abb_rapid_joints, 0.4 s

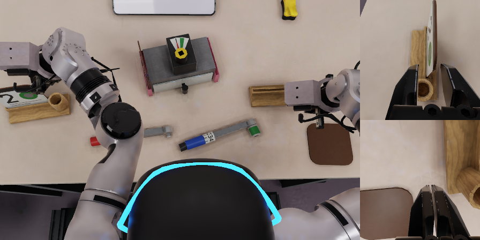R joints -75 -82 86 15 20 9 61, 275 -300 36, 7 7 -99, 99 -11 7, 0. L joints -90 4 81 35 26 29 73, 330 324 113, -11 69 -71, 99 14 -2, 24. Camera 62 15 671, 30 -1 -95, -4 -100 0
T_ROB_R: MoveAbsJ [-75.2,-82.1,86.4,15.2,19.6,8.7,60.7], vmax, fine, tool0;
T_ROB_R: g_MoveTo 0.0;
T_ROB_L: MoveAbsJ [-89.7,3.6,80.9,34.6,25.7,28.7,72.9], vmax, fine, tool0;
T_ROB_L: g_MoveTo 24.2;

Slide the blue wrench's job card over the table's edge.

T_ROB_R: MoveAbsJ [-68.8,-77.4,84.5,45.3,29.8,-4.0,68.3], vmax, fine, tool0;
T_ROB_L: g_MoveTo 25.6;
